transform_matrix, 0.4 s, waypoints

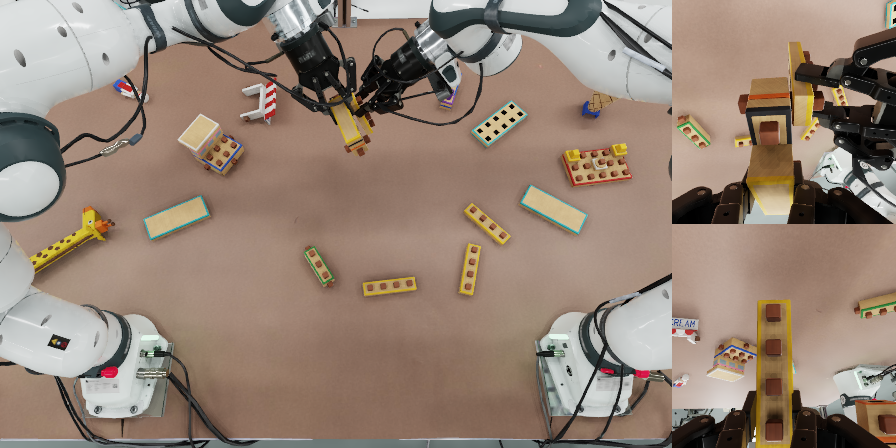R 473 -16 267, -24 73 -64, -96 -27 6, 32. L 418 19 318, -43 -46 -78, 27 -89 37, 32. Camera -89 23 1038, 35 1 -94, 0 -100 -1
right matrix: 0.130 -0.961 -0.243 0.473 -0.631 -0.269 0.728 -0.016 -0.765 0.059 -0.641 0.267; gripper: 0.032
left matrix: 0.858 0.273 -0.434 0.418 0.050 -0.887 -0.459 0.019 -0.511 0.372 -0.775 0.318; gripper: 0.032

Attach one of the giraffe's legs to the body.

right matrix: 0.118 -0.971 -0.206 0.464 -0.644 -0.233 0.729 -0.001 -0.756 0.046 -0.653 0.261; gripper: 0.000
left matrix: 0.862 0.269 -0.430 0.425 0.017 -0.862 -0.506 -0.009 -0.506 0.429 -0.748 0.328; gripper: 0.000
